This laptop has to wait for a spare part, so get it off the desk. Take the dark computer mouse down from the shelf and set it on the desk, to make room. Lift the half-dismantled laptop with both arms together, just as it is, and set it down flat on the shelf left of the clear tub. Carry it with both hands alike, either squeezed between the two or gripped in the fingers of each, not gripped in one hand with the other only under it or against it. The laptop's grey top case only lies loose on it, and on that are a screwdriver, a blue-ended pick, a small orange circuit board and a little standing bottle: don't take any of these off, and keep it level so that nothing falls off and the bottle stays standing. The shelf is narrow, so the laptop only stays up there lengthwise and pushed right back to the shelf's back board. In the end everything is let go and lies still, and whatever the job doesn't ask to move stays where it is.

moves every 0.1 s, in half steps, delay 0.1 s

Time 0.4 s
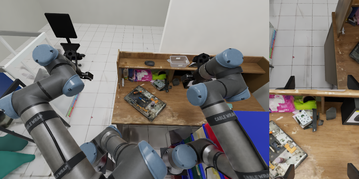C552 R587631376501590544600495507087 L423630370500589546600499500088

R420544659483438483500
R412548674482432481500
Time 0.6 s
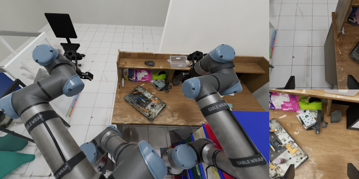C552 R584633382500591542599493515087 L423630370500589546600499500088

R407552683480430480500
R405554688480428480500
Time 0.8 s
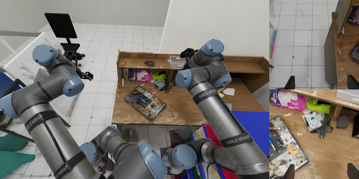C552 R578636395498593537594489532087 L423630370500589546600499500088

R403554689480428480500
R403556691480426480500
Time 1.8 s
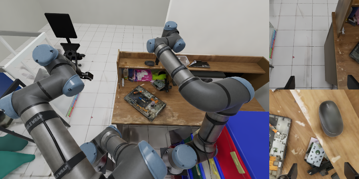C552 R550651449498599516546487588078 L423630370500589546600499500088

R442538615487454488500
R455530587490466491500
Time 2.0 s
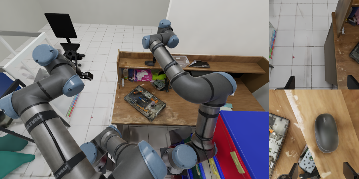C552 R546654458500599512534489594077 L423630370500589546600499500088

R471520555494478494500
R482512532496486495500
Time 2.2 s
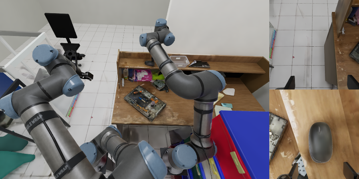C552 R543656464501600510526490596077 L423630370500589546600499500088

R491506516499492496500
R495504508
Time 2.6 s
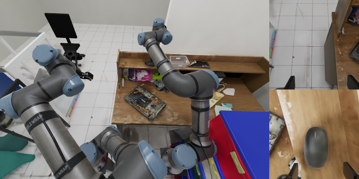C552 R541657467502600509521491597077 L423630370500589546600499500088

hold
hold
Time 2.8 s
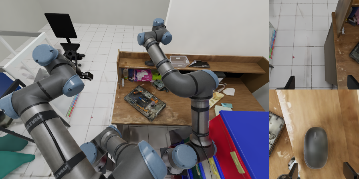C552 R541657467503600509521491597077 L423630370500589546600499500088

hold
hold
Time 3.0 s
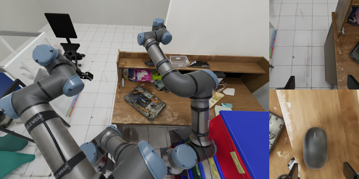C552 R541657467503600509521491597077 L423630370500589546600499500088

hold
R497508499
R493516498499502503500
R482538498
R474558499499506503500
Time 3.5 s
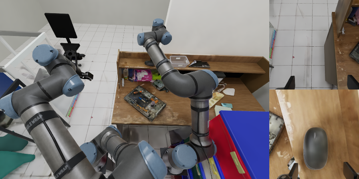C552 R541658467503600509521491597077 L423630370500589546600499500088

R477572500
R482580502
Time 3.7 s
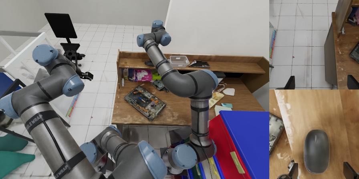C552 R539662467502600508522491597077 L423630370500589546600499500088

R488572502
R494562502
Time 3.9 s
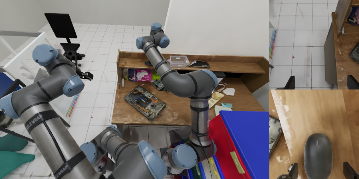C552 R538665467502600508523492597077 L423630370500589546600499500088

R496544501
R498528501
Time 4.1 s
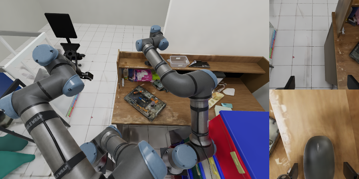C552 R538669467502600508523491597077 L423630370500589546600499500088

R498516501500500500460
R498510501500500500460
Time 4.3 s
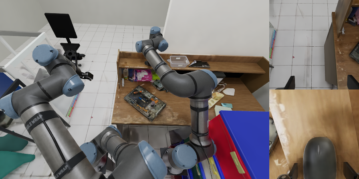C552 R538671467502600508523492597077 L423630370500589546600499500088

R500506500500500500460
hold
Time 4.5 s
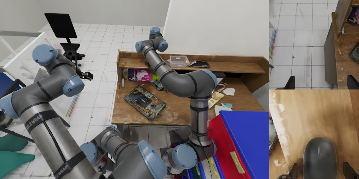C552 R538672467502600508523491597073 L423630370500589546600499500088

R500502500500500500460
R500500500500500500460
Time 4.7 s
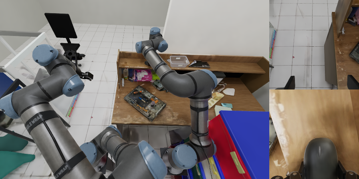C552 R538672468502600508523491597055 L423630370500589546600499500088

R500500500500500500460
R500500500500500500460
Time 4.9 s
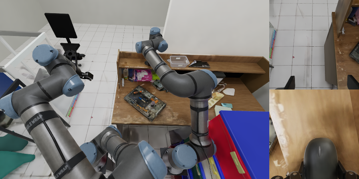C552 R538672468502600509523491597055 L423630370500589546600499500088

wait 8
R502488493
R500476489
R512456468500502500490
R523434447500506500490
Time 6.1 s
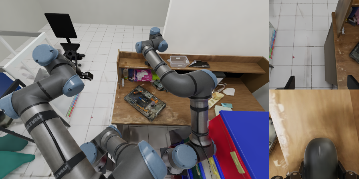C552 R538671467502600508523492597055 L423630370500589546600499500088

R548440416500512500490
R570454394500516500490
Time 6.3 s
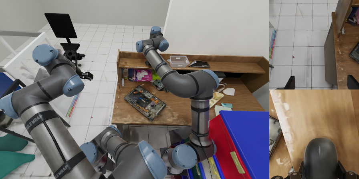C552 R538668465502600508524491597055 L423630370500589546600499500088

R598472364500522500490
R616484345500526500490
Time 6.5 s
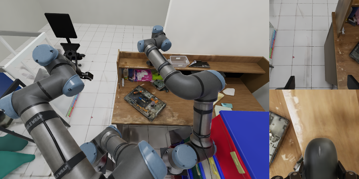C552 R542666459502600508527492596055 L423630370500589546600499500088

R631496329500530500490
R639506322500532500490
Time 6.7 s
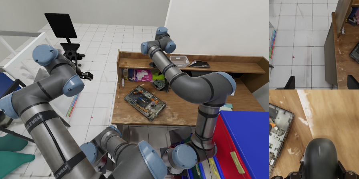C552 R550665447503600508533492594055 L423630370500589546600499500088

R645530324500532500490
R646552328502532499490
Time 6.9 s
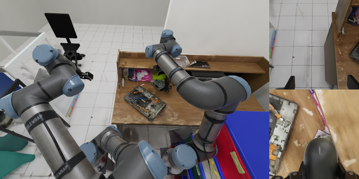C552 R557665439503600507538492592055 L423630370500589546600499500088

R644584341502530499490
R643608354502530499490
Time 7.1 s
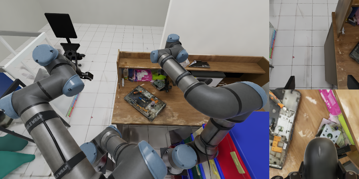C552 R568669427504600507545492589055 L423630370500589546600499500088

R639628367500528500490
R638640375500526500490
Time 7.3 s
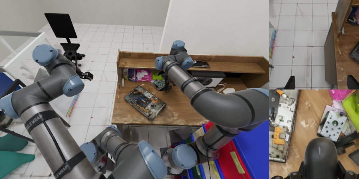C552 R576676418504600507551492586055 L423630370500589546600499500088

R635648381500526500490
R634652383500526500490
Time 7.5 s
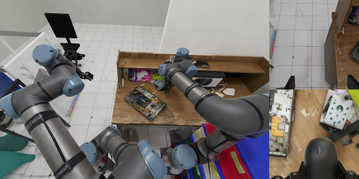C552 R582683413505600507554492584055 L423630370500589546600499500088

R629654387502524499490
R624656391502524499490
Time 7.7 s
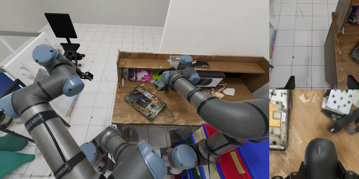C552 R590692406505600506559492581055 L423630370500589546600499500088

R598660411502518499490
R573664431500514500490
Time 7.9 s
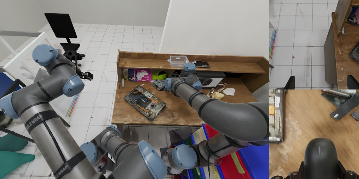C552 R598702399505600506563492578055 L423630370500589546600499500088

R544650452500508500490
R525636470
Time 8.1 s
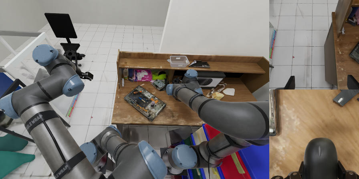C552 R603712395506600506565491575055 L423630370500589546600499500088

R513602483
R507576491
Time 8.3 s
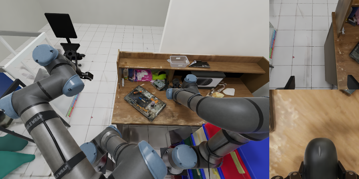C552 R605722392506600506566492575055 L423630370500589546600499500087

R503546497
R502526499
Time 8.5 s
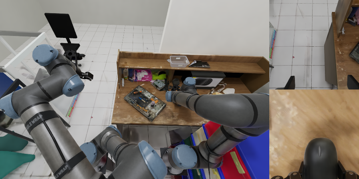C552 R605725392506600506566492575055 L423630370500589546600499500087

R502512499500500500526
R500504500500500500526
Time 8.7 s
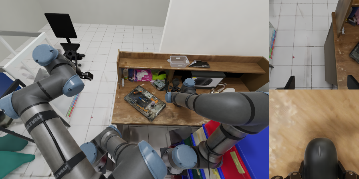C552 R605728392506600506566492575055 L423630370500589546600499500087

R500500500500500500526
R501500502500500500526
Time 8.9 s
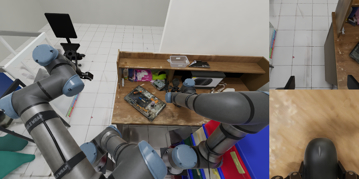C552 R605728391506600506566492575055 L423630370500589546600499500087

R501498502500500500526
R501498502500500500511
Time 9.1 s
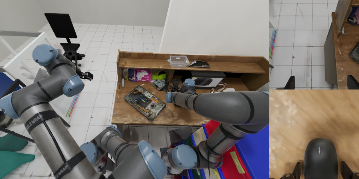C552 R605728391506600506566492575075 L423630370500589546600499500087

hold
hold
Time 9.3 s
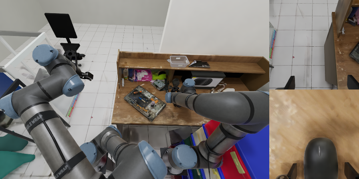C552 R605728392506600506566492575080 L423630370500589546600499500087

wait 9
R500496500 L506508506500506500500
R500490500 L512514510499512503500
R499474498 L530534525498528505493
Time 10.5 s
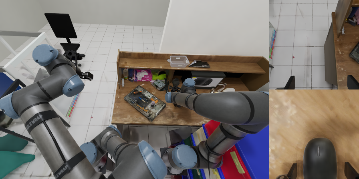C552 R605727392506600506566492575080 L424630371501589546600500499087

R499458498 L543550537496542508493
R497438499 L567576556494562513484
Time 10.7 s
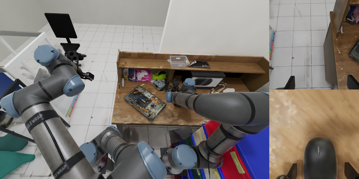C552 R605727392506600506566492575080 L425631372502589546600500495087

R497424497 L585596571493580515484
R485420488501500502493 L601614585492594518481
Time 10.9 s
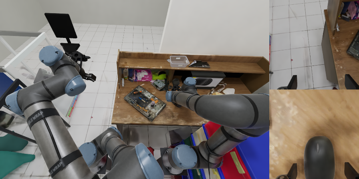C552 R605723391506600506566492575080 L428635375505589545599502484081

R472420481501500504493 L610626592492602520482
R454436466499500504483 L616632596490608521481
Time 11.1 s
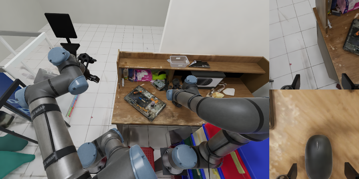C552 R605718391506600506566492575080 L434641380510590542594506466072

R441452455500500506483 L620636597490610521482
R429468445500500506475 L621638599491612522481
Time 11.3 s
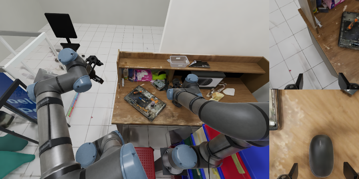C552 R602714390505600507566492575075 L441649385515592537584509446062

R420478438501498508479 L623638598491614522482
R414484433499498509472 L622636600491614522481
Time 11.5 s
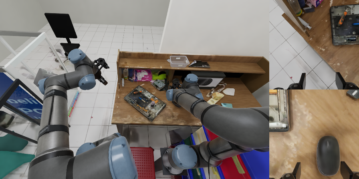C552 R598712387503600507566493575066 L448657391519593531568510428054

R411488430499498509478 L622636600491614522482
R410488428499498509472 L622636600490614521481
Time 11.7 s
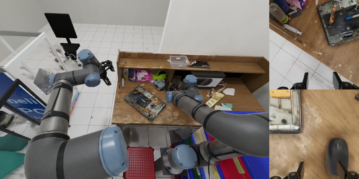C552 R593710383501600507566494575055 L455665397521595525549512414044

R410490428499500509478 L620638601490614521482
R410490428499500509472 L619638599490612521480
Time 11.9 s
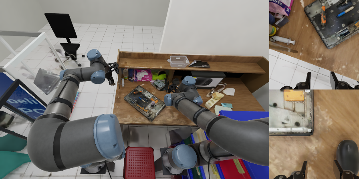C552 R588710379500600507566495575044 L462673403522596518527512404035

R410490428501500508478 L619638599490612521481
R413490430501498508472 L618636597491612522481
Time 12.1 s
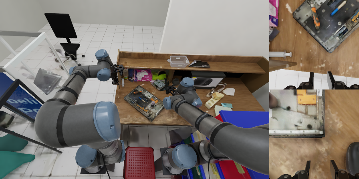C552 R581709373497600507566497575030 L471684411521597509497510401026

R413490430501498508479 L617634598491610522482
R422492437501498508477 L604622588492600520485
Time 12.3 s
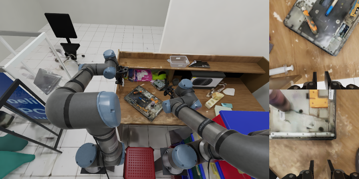C552 R577708370496600507566497575022 L476689415518598504479508402016

R430492442498498507483 L595610578492590518487
R446494456499500504485 L573586561494570513492
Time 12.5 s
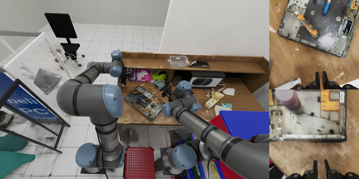C552 R572707367494600507565498576011 L482697421514599499459505409008

R460496466499500504491 L557566545495554510493
R473498478499500503493 L536544529496534506500
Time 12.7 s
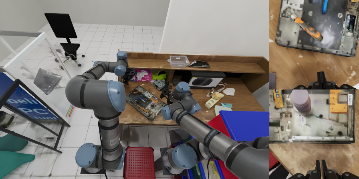C552 R568707363493599507565499576002 L488704426510599495442502419002

R484500487 L521528518497520503500
R493502492 L512516509499510503500
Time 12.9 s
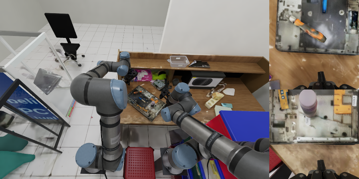C552 R566707362492599507565499576001 L490705427509599494437501422001

R496502495 L506508504
R499502496 L503504503
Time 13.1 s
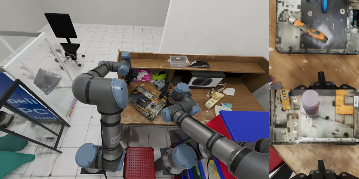C552 R566707362492599507565500576000 L490707427508599493435500424001

hold
hold
